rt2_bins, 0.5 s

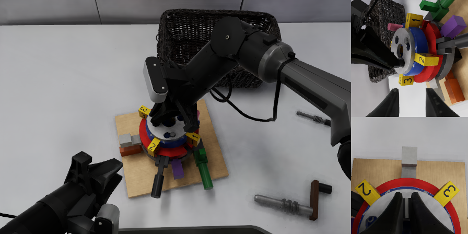R 306 36 148, -16 59 -79, 96 28 1, 8. L 181 102 182, 69 -55 -48, -49 15 -86, 20. Camera -9 9 698, 50 -1 -87, -1 -100 1

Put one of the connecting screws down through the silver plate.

0 128 127 126 127 128 127 167 128 128 128 128 128 128 202
